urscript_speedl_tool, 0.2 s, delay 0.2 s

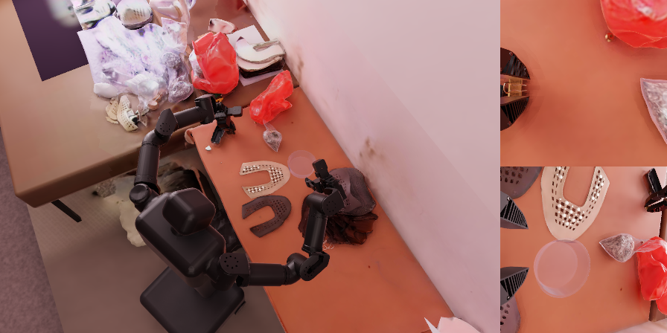R 281 1548 723, -27 77 59, 87 -7 49, 43. L -102 1738 1098, 35 94 -1, -9 3 -100, 19. Camera 1754, 0 89 45, 100 0 0

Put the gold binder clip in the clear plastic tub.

speedl(in_tool([0.000, 0.000, 0.000, 0.00, 0.00, 0.00]), a=5) # right
rq_move(136) # right
speedl(in_tool([0.020, 0.000, -0.051, 0.00, 0.00, 0.00]), a=5) # left
rq_move(255) # left
